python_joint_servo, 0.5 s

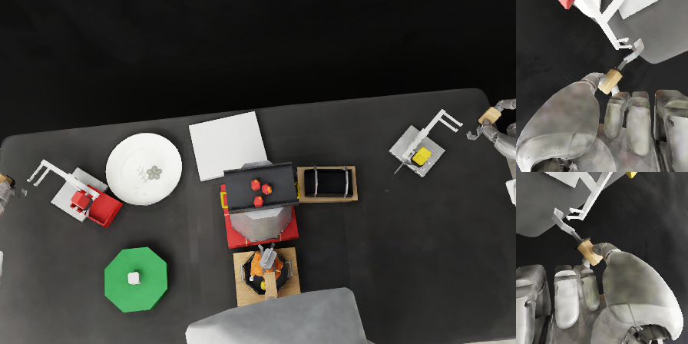R joints 10 -63 80 80 -73 -8 -9, 517 -507 187, 67 41 -61, -52 85 1, 14, tips -38 -84 194, -37 -106 194, -19 -77 100, 0 -79 94, 19 -84 81. L joints 20 -64 72 80 -73 -5 -13, 541 474 188, 63 -46 -62, 56 83 -3, 15, tips -40 86 193, -39 109 194, -17 76 101, 2 78 95, 21 81 85. Camera 181 25 1073, 32 -5 -95, -16 -99 0
right.servo_j([0.181, -1.102, 1.397, 1.392, -1.271, -0.145, -0.151])
right.gripper.move(0.014)
right.move_thumb(-0.038, -0.084, 0.194)
right.move_index(-0.037, -0.106, 0.194)
right.move_middle(-0.019, -0.077, 0.100)
right.move_ring(0.000, -0.079, 0.094)
right.move_little(0.019, -0.084, 0.081)
left.servo_j([0.341, -1.124, 1.255, 1.400, -1.268, -0.087, -0.231])
left.gripper.move(0.015)
left.move_thumb(-0.040, 0.086, 0.193)
left.move_index(-0.039, 0.109, 0.194)
left.move_middle(-0.017, 0.076, 0.101)
left.move_ring(0.002, 0.078, 0.095)
left.move_little(0.021, 0.081, 0.085)

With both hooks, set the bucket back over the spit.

right.servo_j([0.222, -1.041, 1.349, 1.314, -1.313, -0.155, -0.086])
right.gripper.move(0.000)
left.servo_j([0.361, -1.067, 1.220, 1.331, -1.307, -0.104, -0.180])
left.gripper.move(0.000)
left.move_index(-0.039, 0.108, 0.194)
